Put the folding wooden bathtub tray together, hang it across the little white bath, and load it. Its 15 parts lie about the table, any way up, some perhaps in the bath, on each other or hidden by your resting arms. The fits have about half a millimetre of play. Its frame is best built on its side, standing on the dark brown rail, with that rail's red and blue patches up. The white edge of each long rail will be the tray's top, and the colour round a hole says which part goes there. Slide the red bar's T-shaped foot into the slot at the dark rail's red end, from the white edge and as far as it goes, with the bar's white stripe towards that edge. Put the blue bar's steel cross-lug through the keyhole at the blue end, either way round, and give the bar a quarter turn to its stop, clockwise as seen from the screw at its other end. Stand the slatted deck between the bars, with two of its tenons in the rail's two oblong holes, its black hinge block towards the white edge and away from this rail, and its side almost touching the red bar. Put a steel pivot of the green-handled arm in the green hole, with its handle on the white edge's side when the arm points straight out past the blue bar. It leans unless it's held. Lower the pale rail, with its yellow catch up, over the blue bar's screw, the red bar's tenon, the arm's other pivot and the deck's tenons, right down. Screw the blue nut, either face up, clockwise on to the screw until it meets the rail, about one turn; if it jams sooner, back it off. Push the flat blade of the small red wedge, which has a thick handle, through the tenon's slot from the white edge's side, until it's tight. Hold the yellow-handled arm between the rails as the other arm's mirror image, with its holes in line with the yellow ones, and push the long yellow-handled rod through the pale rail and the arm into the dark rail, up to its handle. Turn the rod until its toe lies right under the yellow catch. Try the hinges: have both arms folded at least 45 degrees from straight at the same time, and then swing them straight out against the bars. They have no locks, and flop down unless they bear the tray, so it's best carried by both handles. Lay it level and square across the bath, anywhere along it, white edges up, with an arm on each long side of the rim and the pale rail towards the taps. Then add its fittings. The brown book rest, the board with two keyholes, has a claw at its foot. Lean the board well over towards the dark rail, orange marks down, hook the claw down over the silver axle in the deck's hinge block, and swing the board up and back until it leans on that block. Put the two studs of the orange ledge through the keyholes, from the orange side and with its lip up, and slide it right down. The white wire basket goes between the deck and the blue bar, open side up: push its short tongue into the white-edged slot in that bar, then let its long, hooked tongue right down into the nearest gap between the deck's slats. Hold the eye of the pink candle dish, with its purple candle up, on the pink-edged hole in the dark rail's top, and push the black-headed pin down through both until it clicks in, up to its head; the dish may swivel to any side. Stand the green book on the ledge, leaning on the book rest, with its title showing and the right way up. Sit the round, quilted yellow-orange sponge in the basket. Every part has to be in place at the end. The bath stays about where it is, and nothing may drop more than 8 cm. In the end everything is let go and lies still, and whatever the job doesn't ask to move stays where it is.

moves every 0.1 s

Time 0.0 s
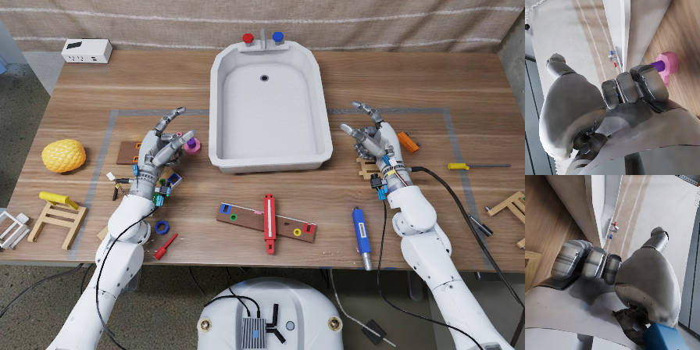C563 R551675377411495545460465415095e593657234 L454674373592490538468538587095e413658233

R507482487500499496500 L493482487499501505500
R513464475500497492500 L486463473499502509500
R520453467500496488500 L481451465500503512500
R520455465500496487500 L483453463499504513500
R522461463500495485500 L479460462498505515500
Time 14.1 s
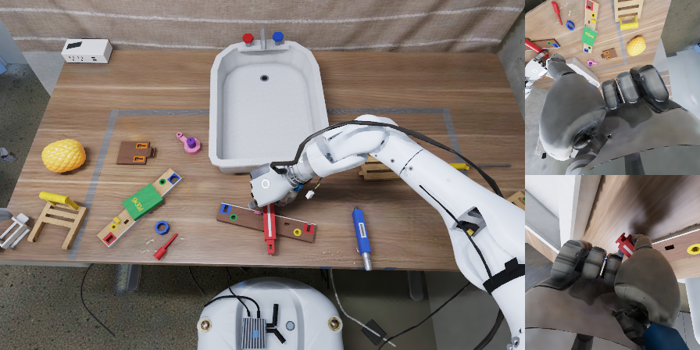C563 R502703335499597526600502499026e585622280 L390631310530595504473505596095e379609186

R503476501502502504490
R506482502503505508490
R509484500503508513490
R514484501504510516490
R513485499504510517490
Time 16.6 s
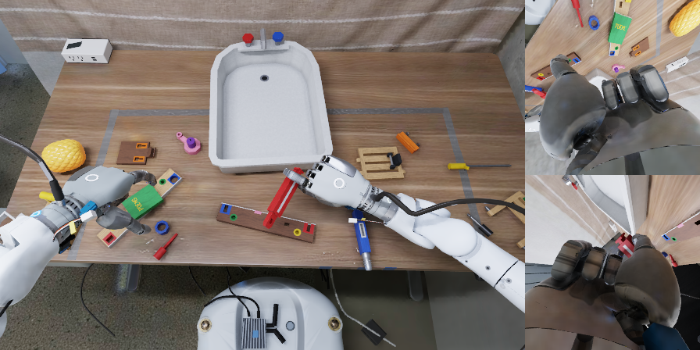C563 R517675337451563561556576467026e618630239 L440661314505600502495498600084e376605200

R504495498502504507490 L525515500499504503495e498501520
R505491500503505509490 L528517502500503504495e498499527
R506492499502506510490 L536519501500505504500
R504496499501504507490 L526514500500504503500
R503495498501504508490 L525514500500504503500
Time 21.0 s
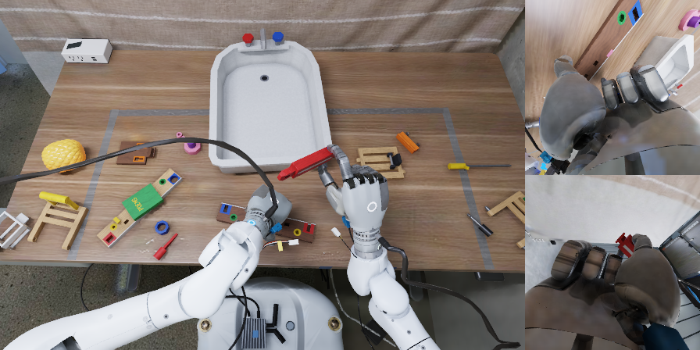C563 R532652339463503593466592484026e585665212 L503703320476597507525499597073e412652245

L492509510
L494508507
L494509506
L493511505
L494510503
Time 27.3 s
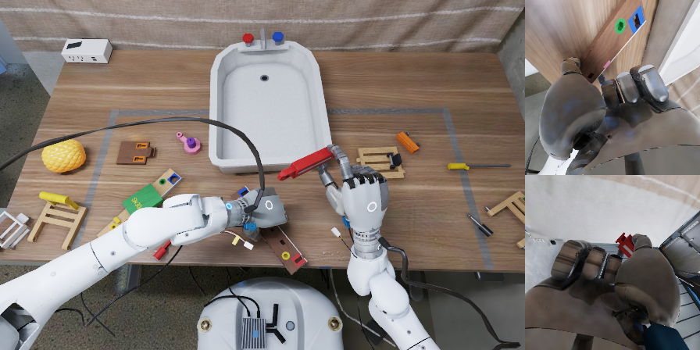C563 R532652339463503593466592484026e585665212 L500705318486597520582500557046e399634254

L500497504501520500490
L501498504501520500490
L501498504501519500490
L501498503501519500490
L501498502501519500490
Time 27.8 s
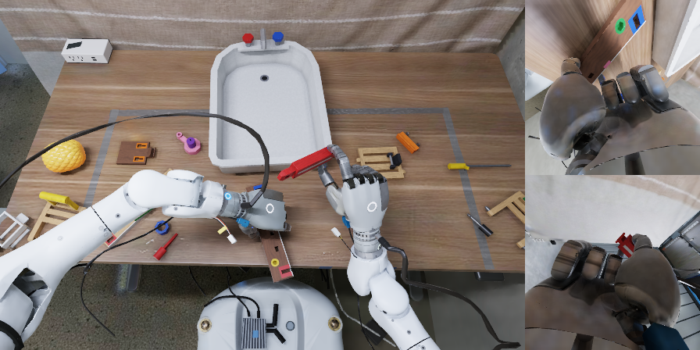C563 R532652339463503593466592484026e585665212 L501706317495597524597499524046e405629265

L501498502501520500490
L502497502501520500490
L503497503500519500490
L503497502500519500490
L502497502500520500490
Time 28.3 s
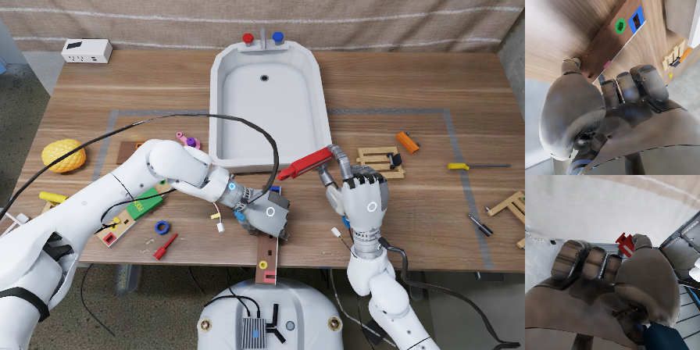C563 R532652339463503593466592484026e585665212 L501706316504597525599499489046e415624275

L502497502500512500490
L502496503
L500498502
hold
L501498501
L501498501
L501498501
L501498501
L501498501
L501498501
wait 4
L501503500
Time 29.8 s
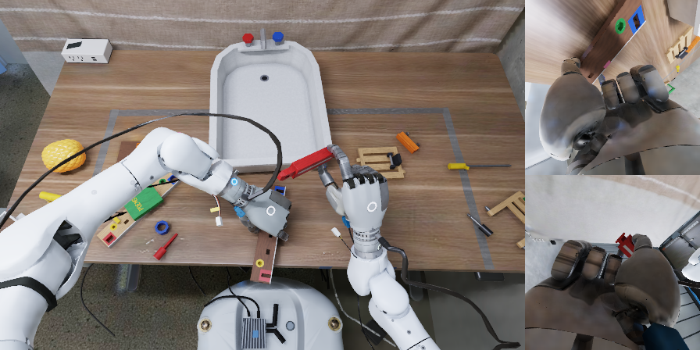C563 R532652339463503593466592484026e585665212 L502706317505597524598499482046e418622279

L501506500
L500509500
L499510500500499499490
L499508499
L498508499e499496501
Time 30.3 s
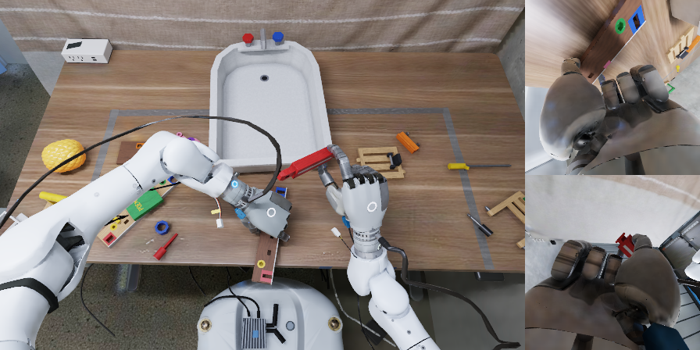C563 R532652339463503593466592484026e585665212 L502708317507597525598498482046e419623278

L498509499e500495502
L497507500
L497504501
L498501501
L499501501
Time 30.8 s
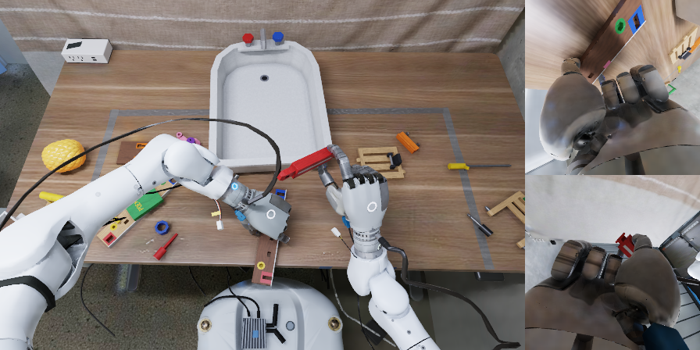C563 R532652339463503593466592484026e585665212 L502710316507597524598498482046e419622279

L499501501
L499501501
L499501501
L499501501
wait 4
L499501501500500501521
L499501501500500501521
L499501500500500500518
hold
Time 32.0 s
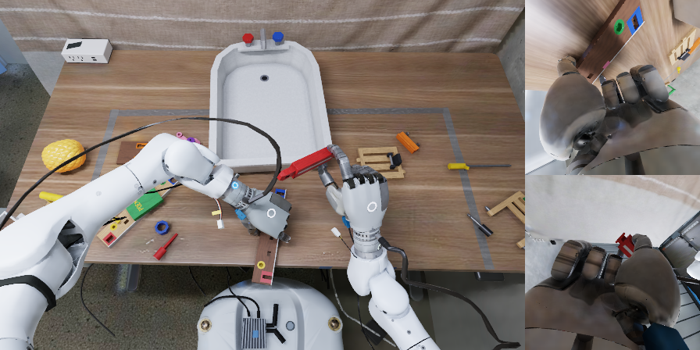C563 R532652339463503593466592484026e585665212 L502710317506597525598498483061e419621279

L499501498
L500501498
L500501498
L499490495
L499479492
L500471492
L500469493
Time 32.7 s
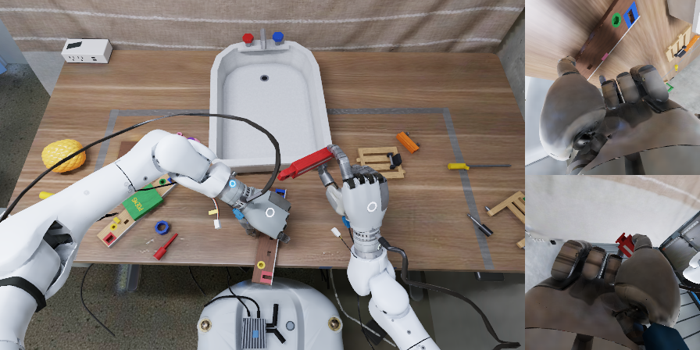C563 R532652339463503593466592484026e585665212 L501702314506597524599498483061e415619278

L500481496
L500493498e496492501
L500499498e498495501
L499500498
L500500498
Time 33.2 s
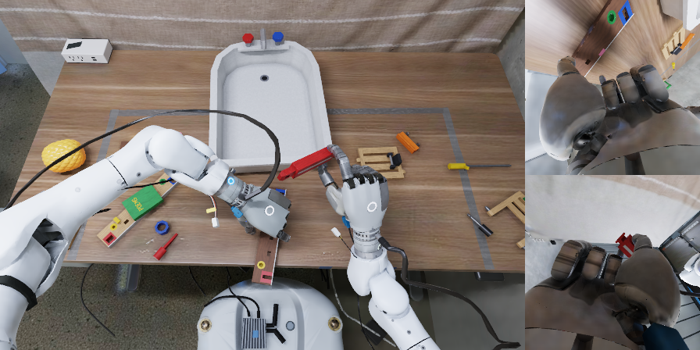C563 R532652339463503593466592484026e584665212 L501699314506597525599498483061e413617278

L500500498
L501500498
L501500498
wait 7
R485500500 L500496500498497495500
R470500499 L500493501495494491500
R464499499 L498493504494493491500
R479499500 L498492505493491489500
R493499501e488504496 L499490506493489486500
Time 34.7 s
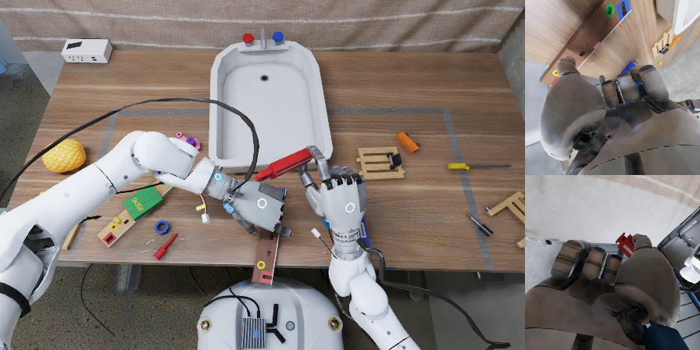C563 R521652338463503593466593484026e579667213 L502695314520597516598481493061e410619275

Re490503494 L497491506492489485500
R503500502 L497491505491489485500
R502502501 L497491505491489486496
L497492505492489486500
L498491505492489485500
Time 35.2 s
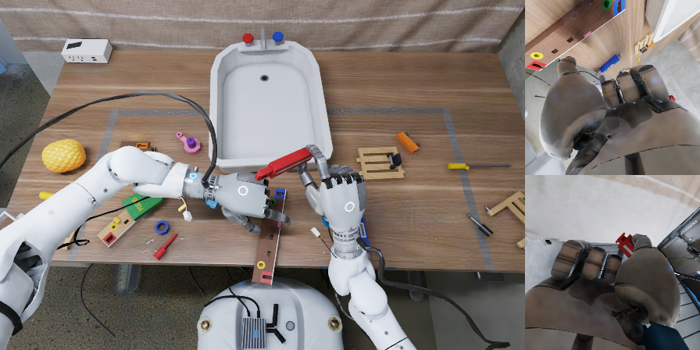C563 R522652339463503593466592484026e576667212 L503688316543590507589456515060e406624270

Re492502494 L497492505491489486500
Re491502493 L497492505491489486500
R503501501 L497492505491489486500
R503501501 L497493504491489486495
L497493504492489486495
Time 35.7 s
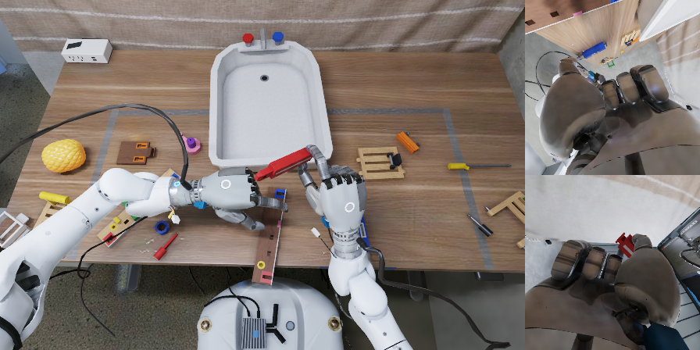C563 R522652339463503593466592484026e574668210 L503682318564577502570440538056e404630264

L497493504492489485500
Re493501496 L498492504491489485500
Re492502495 L498493504491489486500
R502500501 L498493503491489486500
L498493502491490486500e503522478
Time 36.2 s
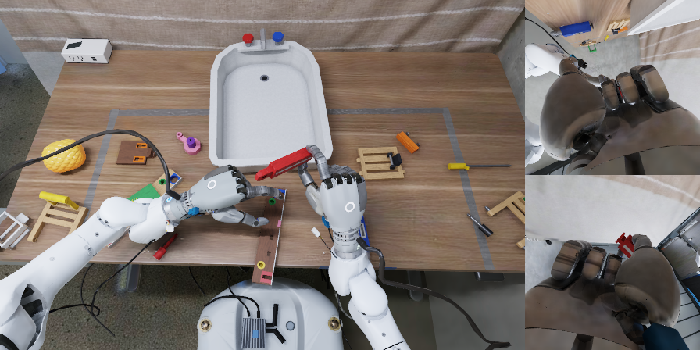C563 R522652339463503593466592484026e572668210 L503677320580560505547433558054e403636257

L499492501491490486500e505524477
L499490503491489484495
L499491503491489485495
Re493501496 L501492501491490485500
Re491501496 L501491501492490485500
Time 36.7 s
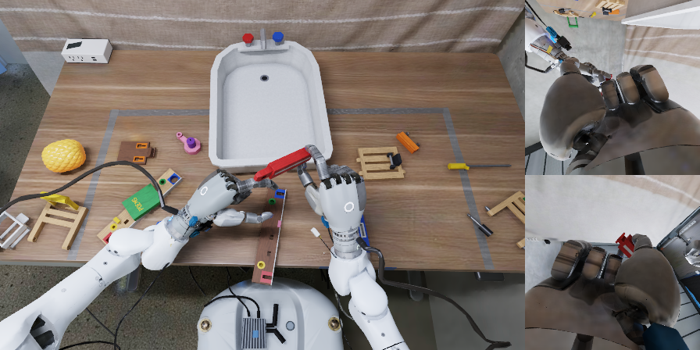C563 R521652338463503593466593484026e571669209 L502671321591539512518436575049e404645247

R502501501 L501491501492490485500e510523472
R502501501 L501491501491490485500e512524469
L498490502491489485495
L498490502491490485495
L500489501491490485500
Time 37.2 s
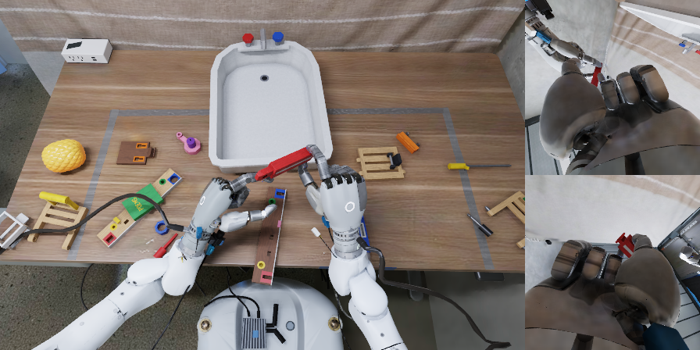C563 R522652339463503593466592484026e569669209 L503664323596515525485450585044e409655234

L502490501491490485500e520521468
Re493501496 L502490501491490485500e525522465
Re492501496 L497490503491489484500
R502500501 L497490503491489485500
L500489502491490485500e529515469
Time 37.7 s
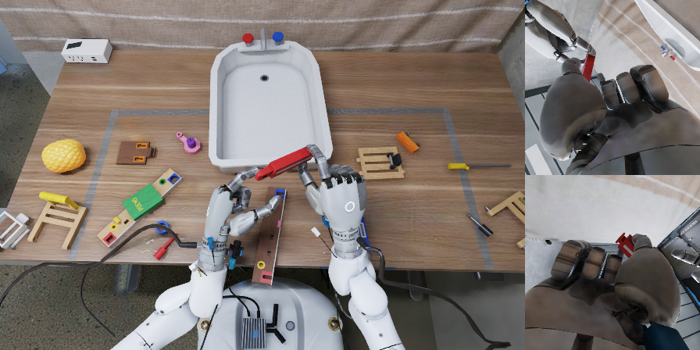C563 R522652339463503593466592484026e567669208 L504659325591496541460471587044e418663220

L502488502492490485500e536516467
L499489504491489484500
L502492507493492489500
L507495507497496494500
L507497507498498497500e526505492
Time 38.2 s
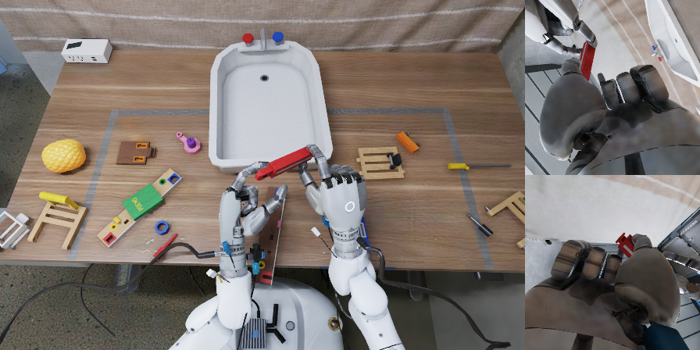C563 R522652339463503593466592484026e567669208 L506654327584485552446489583044e432668211

Re494500497 L507498506498498498500e526504490
Re493501497 L501500506498497498500
L502501506498498499500
L504501506498498499500
L505499505499498498500e519501495
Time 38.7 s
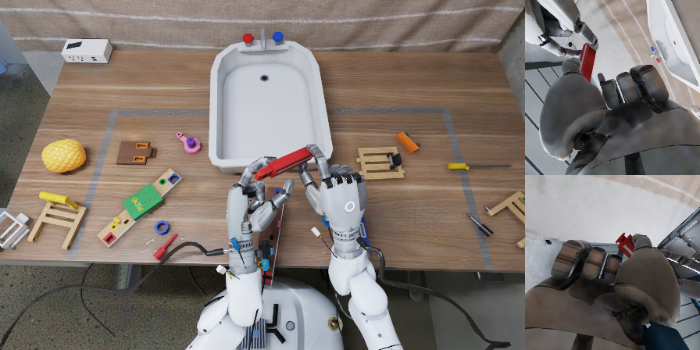C563 R522652339463503593466592484026e565669208 L509652329582483555443493582044e439669209

L504499503e518501494
L498503502
L497505502
L499503501
L500502500
L500502500
L499503500
L499502500
L499502500
L500502501
L500502501
L499502501
L499502500
L500502500
L500502501
L499502501
L499502501
L500502500
L500502500
L499502501
L499502501
L499502501
L500502501
L500502500
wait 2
L506497507
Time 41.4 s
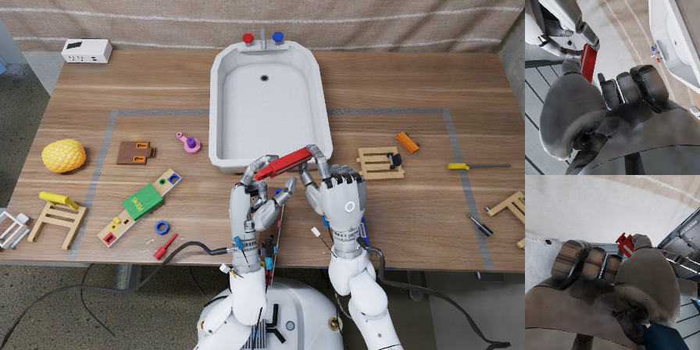C563 R522652339463503593466592484026e565669208 L510652330581482556442493581044e443669207

L511494512501500500500
L511493511
L509495509
L509496508501501500500
L509496507e514499505
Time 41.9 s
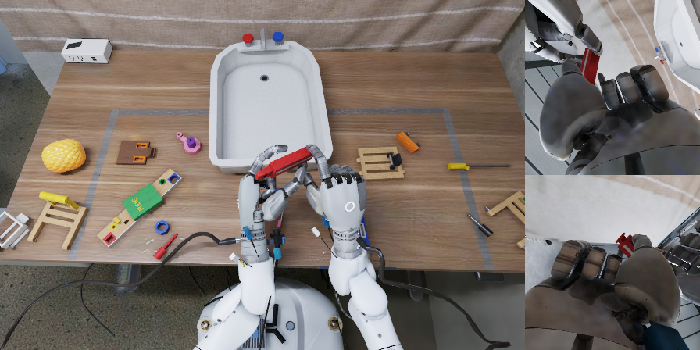C563 R522652339463503593466592484026e565669208 L515649334581482555443492582044e447669212

L506497505e515499501
L503500505
L503502505
L506500505
L506498506
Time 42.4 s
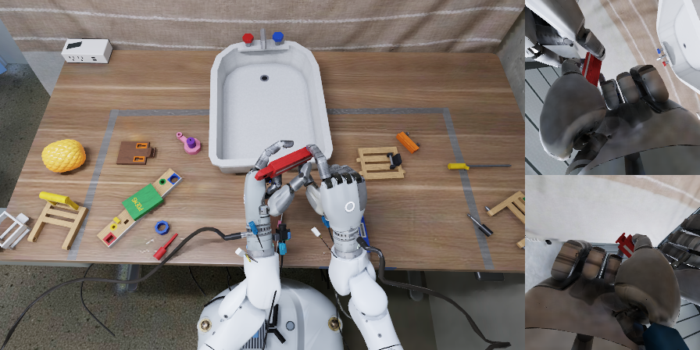C563 R522652339463503593466592484026e565669208 L517649336581481555443492582044e452669213

L504499504
L502500502
Le505500499
Le505500499
hold
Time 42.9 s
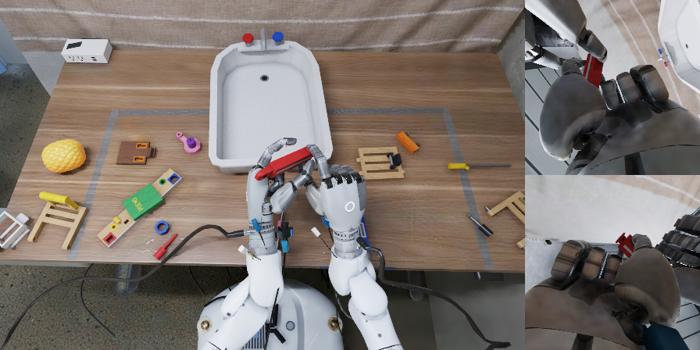C563 R522652339463503593466592484026e565669208 L518648337581481555443492582044e454669214

L499502500
hold
hold
L500501500500500500460
L500501500500500500460
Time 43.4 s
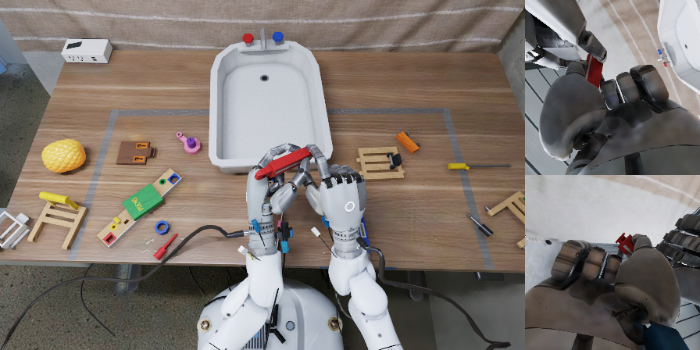C563 R522652339463503593466592484026e565669208 L518648337582481555443492582017e454669214

L499500500500499500486
L499500500500499500486
L499500500500500500486
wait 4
R500500500500500500521
R500500500500500500521
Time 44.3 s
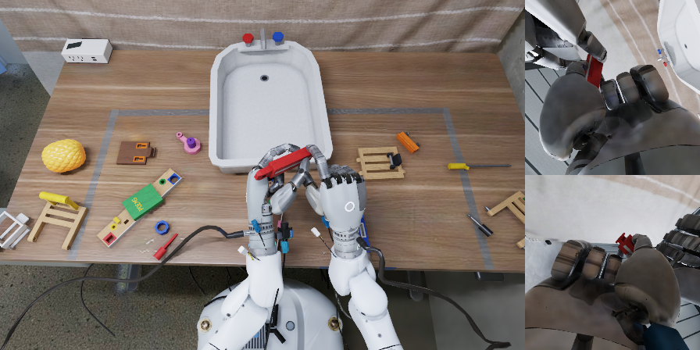C563 R522652339463503593466592483033e565669208 L518649337581481555443492582017e454669213

R500500500500500500517
hold
hold
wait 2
R504500491
R507500483
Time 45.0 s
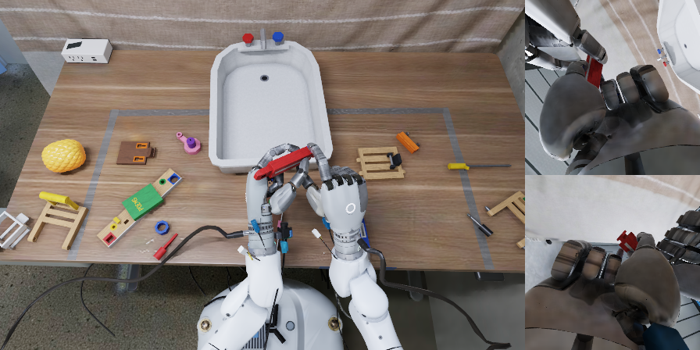C563 R522651337463503593465592484042e566669206 L518649337581481555443492582017e453669213

R509501481
R505501488
R504501491
R504500491
R505500490
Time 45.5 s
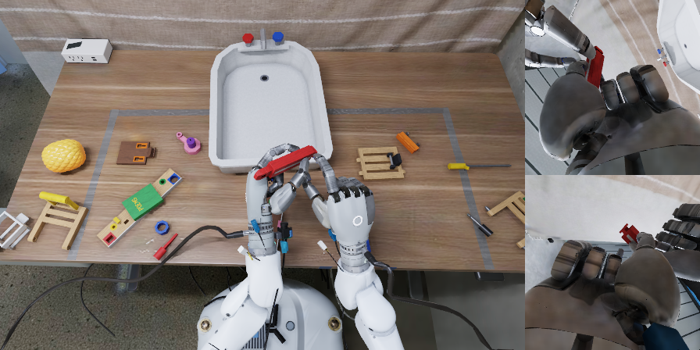C563 R525651331464503593465592484042e567668200 L518649337581481555443492582017e453669213

R504500491
R503500492
R503500492e497499491
R504500492e496499491
R504500495
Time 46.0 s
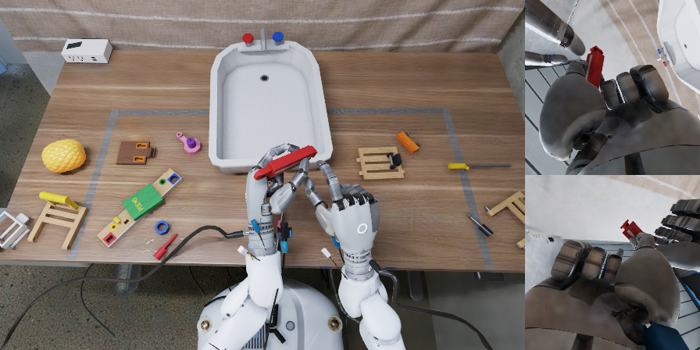C563 R526651328463503593466592483042e568668197 L518649337581481555443492582017e453669213

R502500498
hold
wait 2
R496507497497495494500 L489507494497502507490
R493514496494491488500 L477514488494505513490
R498510497496494490500 L477511490496503509490
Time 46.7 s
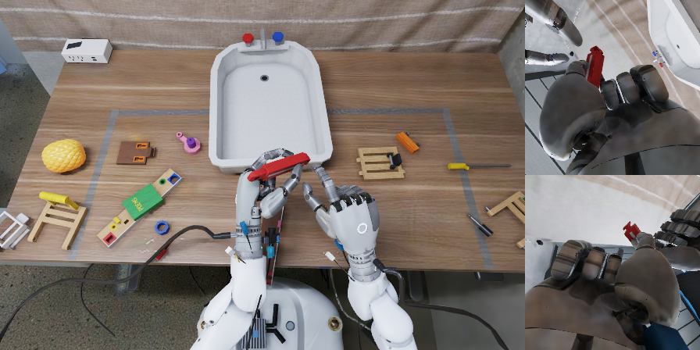C563 R524654327458511590475594477042e573667195 L514652335585492552447490584017e446669208

R498509497496494490505 L477509489497503509490
R493514496494491487505 L476512486495506513490
R497510497496493491500 L478511491496503510490
R497509497496493491500 L478510490496503510490
R493514497494491487500 L476513486494506513490
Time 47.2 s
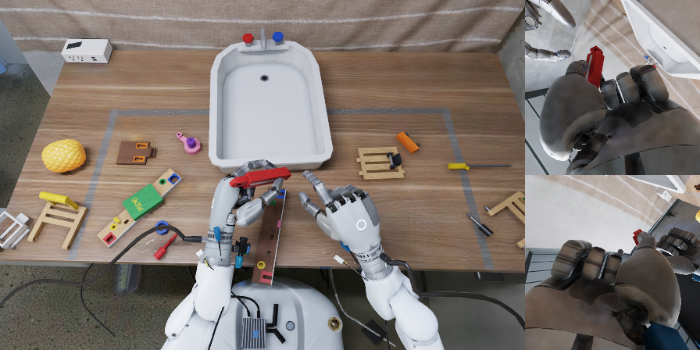C563 R522659325450525583492594467046e581664196 L506656330589509545456487589017e434668201

R497508498497494491500 L478510491496503510490
R497507499497493491506 L478508491496503510490
R493512497494490488506 L476513486494506513490
R497507500497494490500 L478510491497503510490
R497506499498494490500 L478509491497503510490
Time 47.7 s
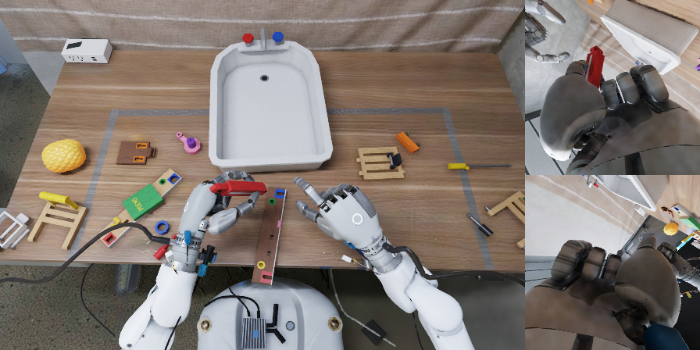C563 R519666323446543572515590458051e591661200 L494663325588531536466486593017e418661194

R493512497495491487500 L475513487494506514490
R497507500497493491500 L479509491496503510490
R497506500497493491506 L479508491497503510490
R494513498494491487506 L476514486494506513490
R496508500497494490500 L479510492496504510490
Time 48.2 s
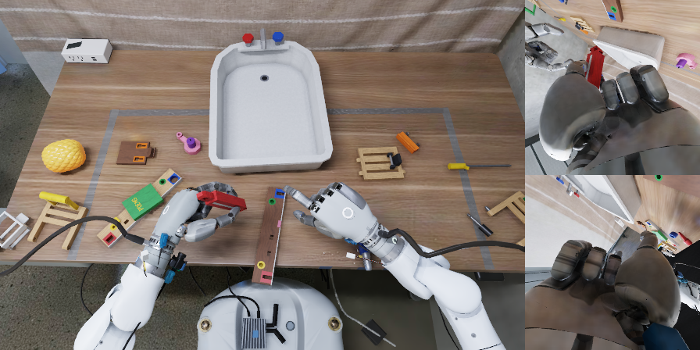C563 R516672322446559560537581453056e599657207 L483669320582551526477488597017e405653191

R495505500497493491500 L479508492497503511490
R492513497494490488500 L475513486494506514490
R496508500497493491500 L479509491496504510490
R496507501497493490505 L479509492497503510490
R493514498494491487505 L476514487494505513490
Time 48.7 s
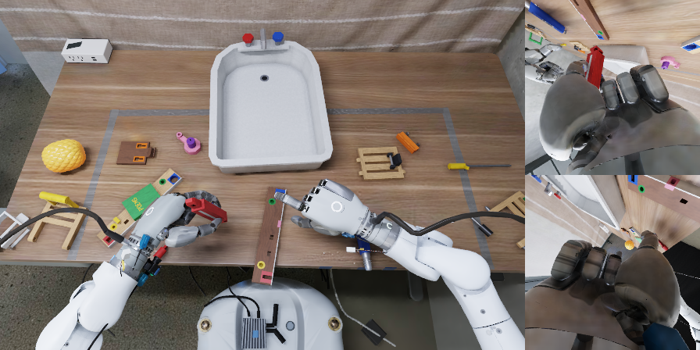C563 R513677320450573546556568453059e603654216 L473674315572567515487492599017e396645190

R496508501497494491500 L480509491496504510490
R495507501497493491500 L479508492496504510490
R493514497494490487500 L475513487494506513490
R496508501497493490500 L480509492497503510490
R496507503498493491506 L480509492497503510490
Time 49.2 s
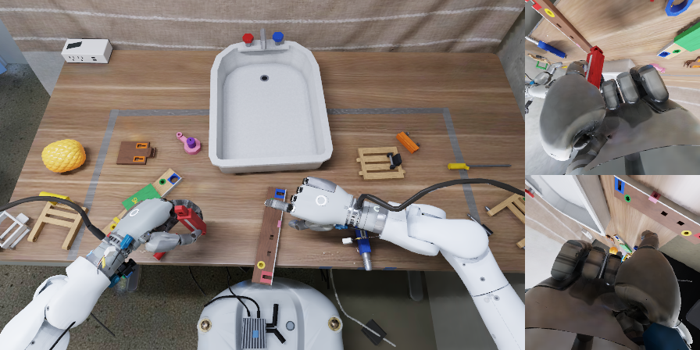C563 R511681320457583535570555456060e605651227 L464679311561579506495496600017e389637190

R494513499495491487506 L475514486494506514490
R496509501496494491500 L481508492496504510490e488481503
R495506502497493491500 L491502499499501504490
R495514498494491487500 L497502499
R492514499494489485500 L498501500
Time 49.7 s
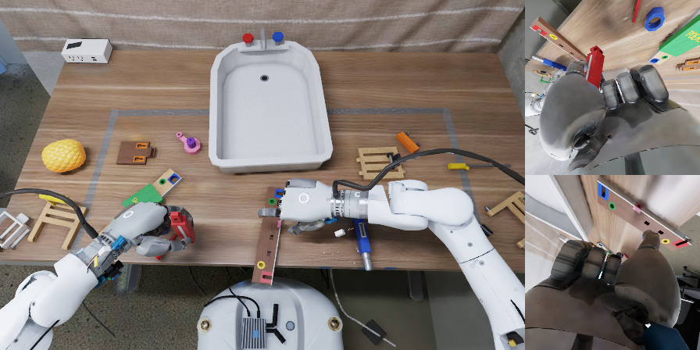C563 R508689317472594519586534463064e602647243 L458682308551586499501500600017e386631191

R490513501494488485500
R490512501495489486500
R492510502496491488500
R494507502497493491500e488483530
R497504502498496494500e495485519
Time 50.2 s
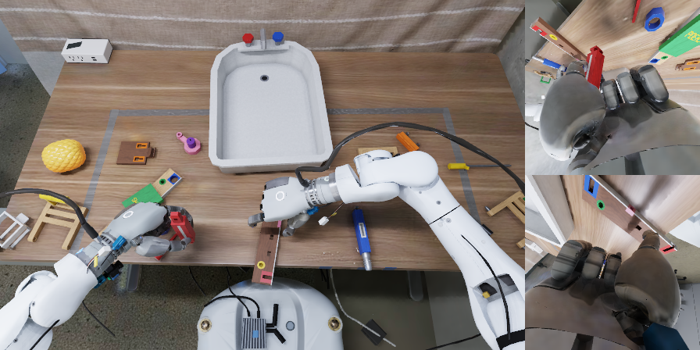C563 R504694316487599507596514474064e595641259 L458682308550586499501501600017e386631191

R499504502499497495500
R500507501498497494500
R498507500497496493500
R496505500497495494500
R497505501498495494500e488485520
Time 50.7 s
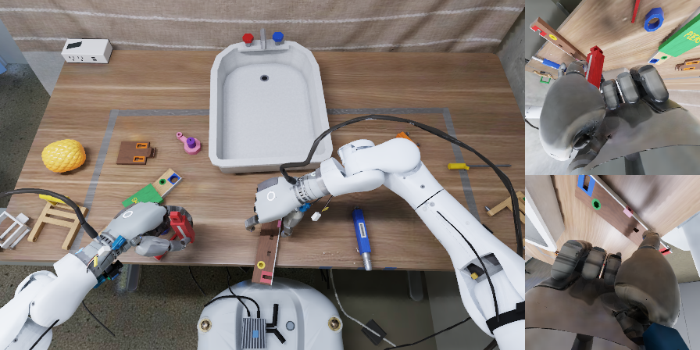C563 R502697315497600501598503481065e590637267 L458682308550586499501501600017e386631191

R498503502499497496500e495486514
R501501503
R502500502
R502501501
R502501501
R502500501
R502500501
R502501501
R502501501
R502500501
R502500501
R502501501
R502501501
R502500501
R502500501
R502500501
R502501501
R502501501
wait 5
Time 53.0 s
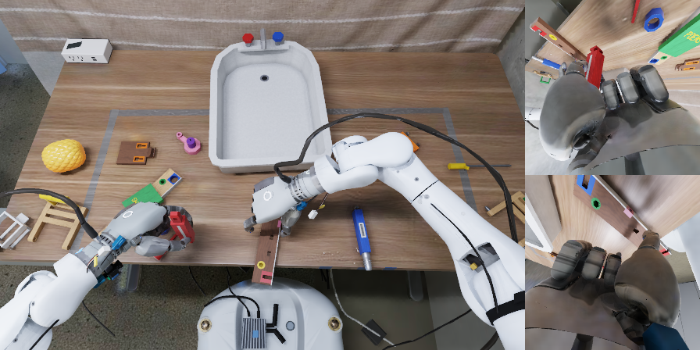C563 R502698316499600500598501483065e589634270 L458682308550586499501501600017e386631191

hold
R502507510
R504514517500501499500
R501509513
R499507510
R500509510e494489510
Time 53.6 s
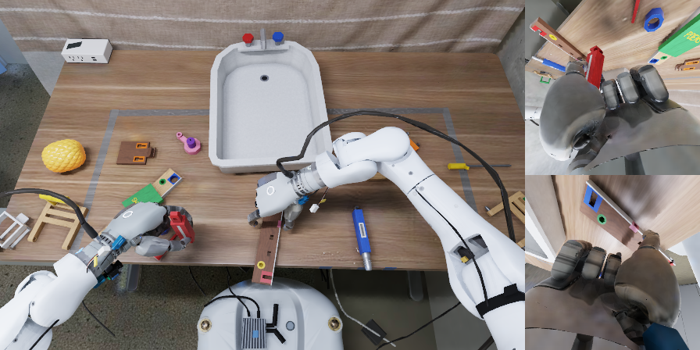C563 R504703322500600500598500482065e585633273 L458682308550586499501501600017e386631191

R500509510e495488510
R502506507
R501507503
R498507499
R498507499
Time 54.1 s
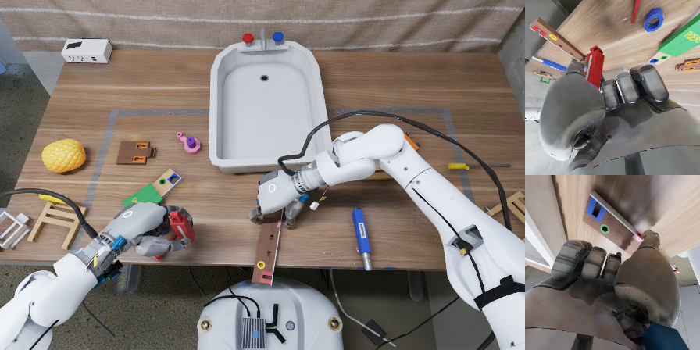C563 R505707325500600501598500481065e584630276 L458682308550586499501501600017e386631191

R498507498e500494504
R498506498e502492504
R502506499
R501505500
R500504500
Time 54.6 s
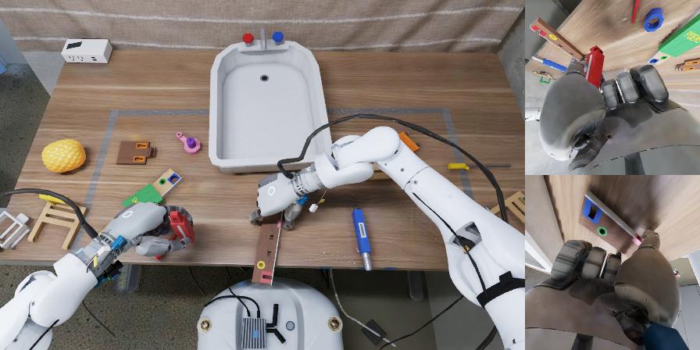C563 R505710324500600500598500482065e584629277 L458682308550586499501501600017e386631191

hold
R498500499
R498500499
R498500499
R498500499
R498500499
R498500499
R497500499
R497500498
R499500498500500499460
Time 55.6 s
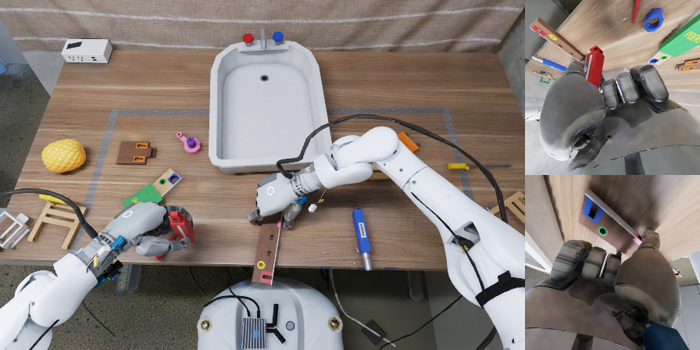C563 R504710324500600501598500482055e583629277 L458682308550586499501501600017e386631191

R500501498500500499460
R500501499500500500460
R501501499500500500460
R501501499500500500460
R501501499
R501501499
R501501499
R501501499
R502501499
R502501499
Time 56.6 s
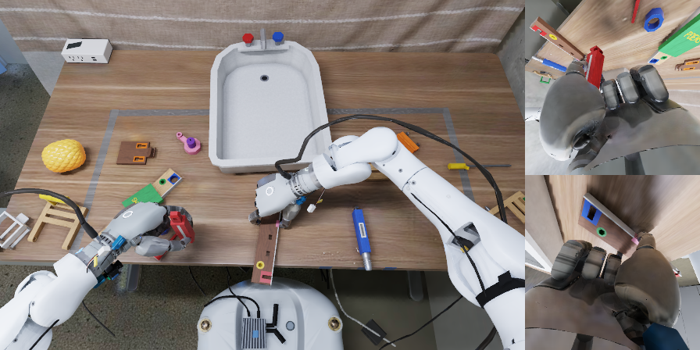C563 R504710324501600501598500482045e585629276 L458682308550586499501501600017e386631191

R501501499
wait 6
R502487498500503500490
R503474497500506500490
R503479498500512500490
R503491499501516500490
R504501494500518500490
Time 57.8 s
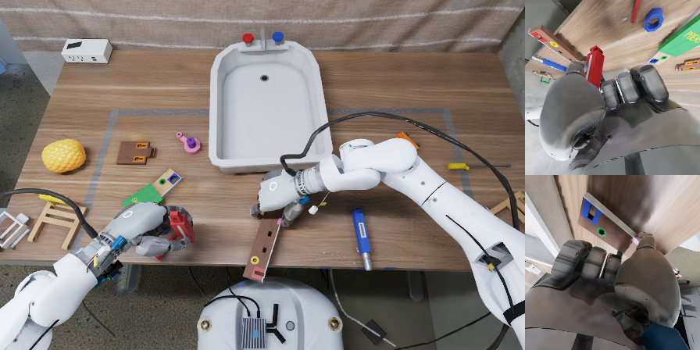C563 R505703324502600501593499463045e595631268 L458682308550586499501501600017e386631191

R503501493500518501490
R502501493500518501490
R501501493500518501490
R501501493500518501490
R501500493500519501490
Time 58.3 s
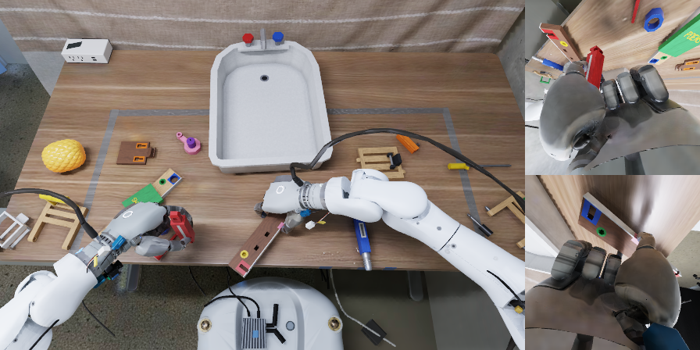C563 R507704322502600501575499434045e605636254 L458682308550586499501501600017e386631191

R501500494500519501490
R500501493500518501490
R500501493500518501490
R500501493500518501490
R500500493500518502490
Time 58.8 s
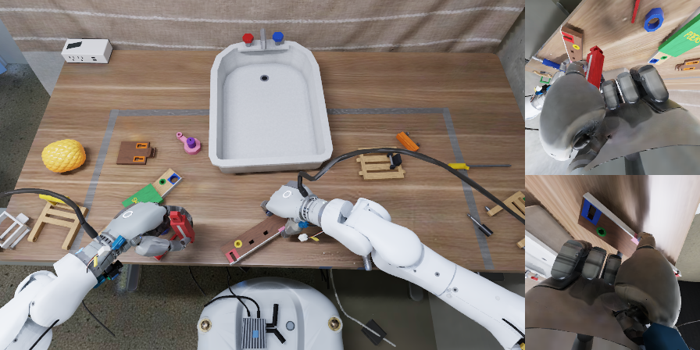C563 R509705321502600501549500413045e607642244 L458682308550586499501501600017e386631191

R499500494500518502490
R497500493500518502490
R496500493500518502490
R495501491499518502490
R495501492499518502490
